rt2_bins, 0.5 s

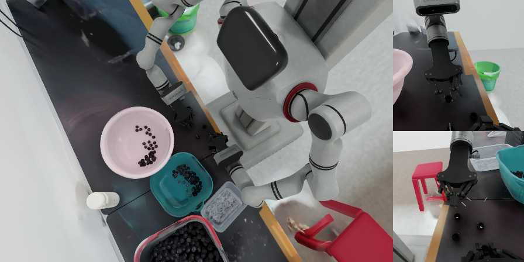R 223 -49 36, -15 74 -65, 99 13 -7, 15. L 166 38 56, -6 -88 -47, -100 7 0, 0. Camera 346 219 1046, -13 -22 -97, -86 50 0

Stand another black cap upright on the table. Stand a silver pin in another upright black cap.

0 129 132 128 158 118 134 218 127 123 126 128 128 128 255
